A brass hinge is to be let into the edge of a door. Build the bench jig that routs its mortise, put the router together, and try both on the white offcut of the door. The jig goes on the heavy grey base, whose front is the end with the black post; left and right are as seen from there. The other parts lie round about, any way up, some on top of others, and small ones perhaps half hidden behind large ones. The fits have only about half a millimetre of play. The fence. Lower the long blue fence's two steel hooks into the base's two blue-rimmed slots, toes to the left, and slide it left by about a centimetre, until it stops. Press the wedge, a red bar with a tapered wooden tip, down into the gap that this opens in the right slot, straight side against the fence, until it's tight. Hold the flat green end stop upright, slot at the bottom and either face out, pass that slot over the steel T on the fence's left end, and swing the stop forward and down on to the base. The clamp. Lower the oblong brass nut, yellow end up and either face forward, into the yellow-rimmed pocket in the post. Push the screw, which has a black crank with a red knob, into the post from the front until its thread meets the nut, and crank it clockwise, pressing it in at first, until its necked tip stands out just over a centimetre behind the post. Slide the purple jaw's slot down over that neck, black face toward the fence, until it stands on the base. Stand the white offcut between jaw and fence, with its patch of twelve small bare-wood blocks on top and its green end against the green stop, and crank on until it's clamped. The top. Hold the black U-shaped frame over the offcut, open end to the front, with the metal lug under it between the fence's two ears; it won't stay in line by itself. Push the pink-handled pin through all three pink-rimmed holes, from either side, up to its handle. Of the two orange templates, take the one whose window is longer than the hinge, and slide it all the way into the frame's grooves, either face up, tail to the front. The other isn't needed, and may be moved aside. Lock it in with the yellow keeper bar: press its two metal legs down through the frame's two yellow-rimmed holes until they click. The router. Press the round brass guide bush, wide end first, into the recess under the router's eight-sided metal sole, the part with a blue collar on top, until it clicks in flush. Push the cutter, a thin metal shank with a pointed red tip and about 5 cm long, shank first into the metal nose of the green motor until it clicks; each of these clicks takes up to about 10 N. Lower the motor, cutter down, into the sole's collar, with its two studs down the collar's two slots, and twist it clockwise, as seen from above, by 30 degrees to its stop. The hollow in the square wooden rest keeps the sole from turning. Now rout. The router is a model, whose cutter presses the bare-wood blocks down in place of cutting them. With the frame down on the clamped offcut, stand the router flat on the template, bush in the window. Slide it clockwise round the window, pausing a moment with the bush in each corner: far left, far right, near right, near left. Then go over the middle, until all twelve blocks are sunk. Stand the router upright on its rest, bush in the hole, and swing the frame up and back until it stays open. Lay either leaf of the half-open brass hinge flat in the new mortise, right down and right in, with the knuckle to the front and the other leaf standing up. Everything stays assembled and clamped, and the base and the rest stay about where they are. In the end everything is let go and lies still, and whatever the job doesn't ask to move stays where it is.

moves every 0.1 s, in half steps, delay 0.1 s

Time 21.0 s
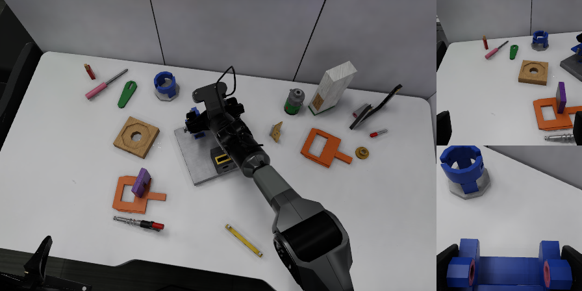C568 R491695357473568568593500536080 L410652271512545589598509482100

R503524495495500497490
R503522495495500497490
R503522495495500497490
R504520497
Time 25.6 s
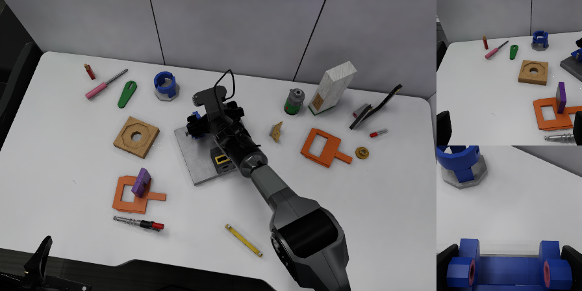C568 R491700357475571566593499536080 L410652271512545589598509482100

R502506500
R500510500
R500516500
R500500500
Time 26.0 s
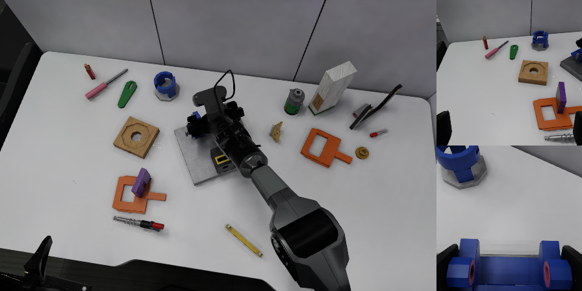C568 R491700357475571566593499536080 L410652271512545589598509482100

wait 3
R500498500
R502494500
R502496498
R502498498
hold
R500500498
R498500498
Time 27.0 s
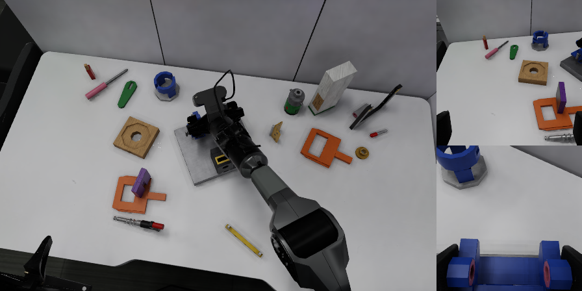C568 R491700357475571566593499536080 L410652271512545589598509482100

R496498499
R498498502
R501498504
R505498505
R505496503
R504498501
R506498499
R503498495
R501498494
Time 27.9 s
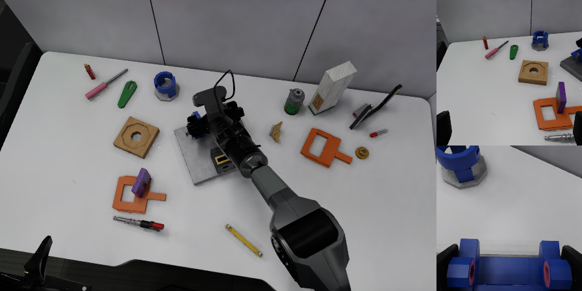C568 R491700357475570566593499536080 L410652271512545589598509482100

R497498494
R495498497
R496498501
R496498503
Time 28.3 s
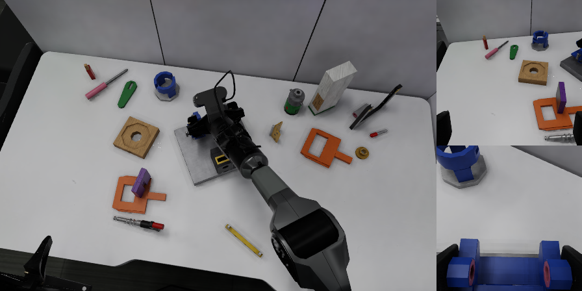C568 R491700357475570567593499536080 L410652271512545589598509482100

R498502502
R502506502
R502512502
R500516502
R498522502
R498526502
R498528500
R500530500
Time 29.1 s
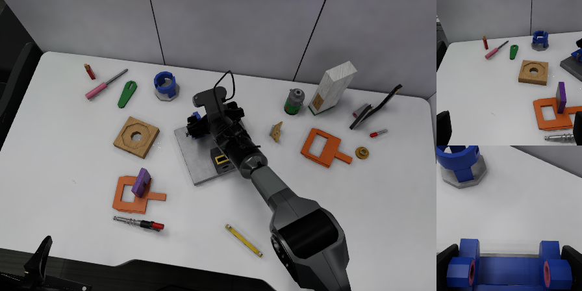C568 R491700357475570567593499536080 L410652271512545589598509482100

R500500500
hold
hold
hold
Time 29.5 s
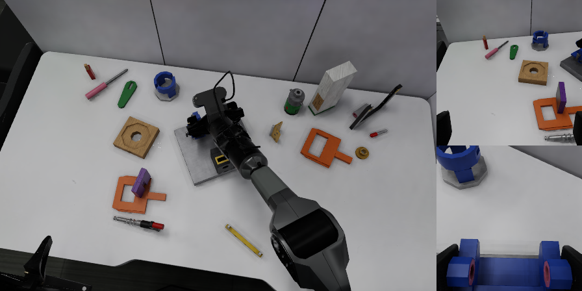C568 R491700357475570567593499536080 L410652271512545589598509482100

hold
hold
hold
R502500502502500502490
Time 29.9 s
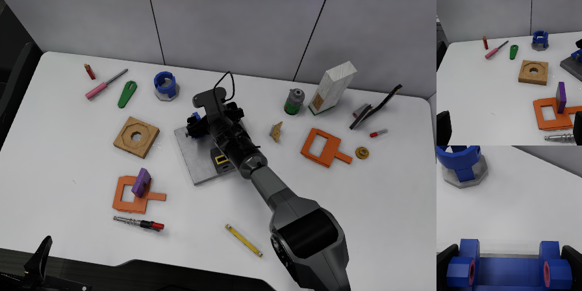C568 R491700357475570567593499536080 L410652271512545589598509482100

R504498499
R504500499
R502500500
R502500500
R502500500
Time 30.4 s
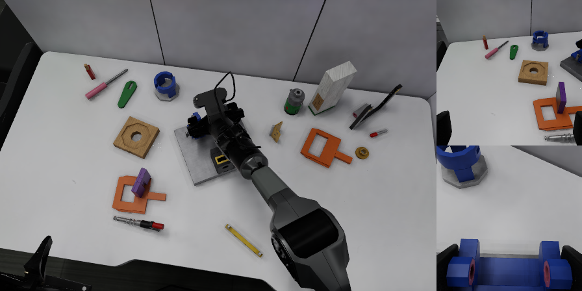C568 R491701357474570567593499536080 L410652271512545589598509482100

R500500500
R500500502
hold
R502500502
R504500501
R504498499
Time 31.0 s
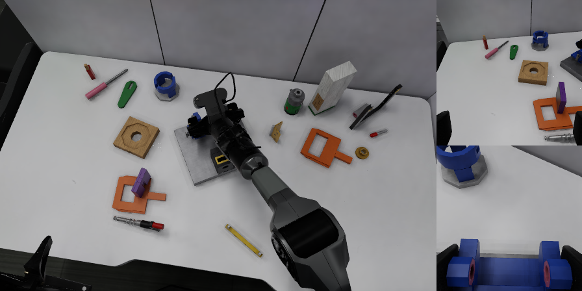C568 R491701357474569567593499536080 L410652271512545589598509482100

R504498497
R503498495
R499496496
R497494496
